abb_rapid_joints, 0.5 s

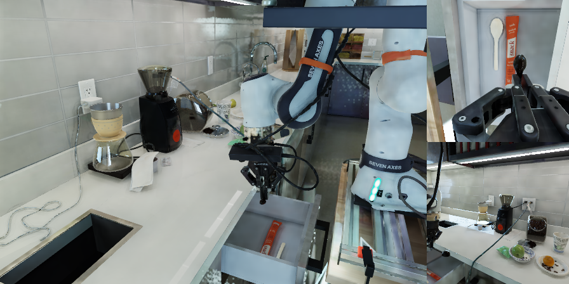R joints 14 3 16 -159 8 155 111, 300 186 29, -14 0 -99, 99 3 -14, 9. Camera 113 935 491, 40 -84 -36, -90 -43 0
MoveAbsJ [13.8,3.4,16.4,-158.8,7.6,155.4,111.2], vmax, fine, tool0;
g_MoveTo 9.3;

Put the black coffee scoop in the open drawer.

MoveAbsJ [19.8,19.4,13.2,-161.3,2.5,174.1,122.7], vmax, fine, tool0;
g_MoveTo 0.4;
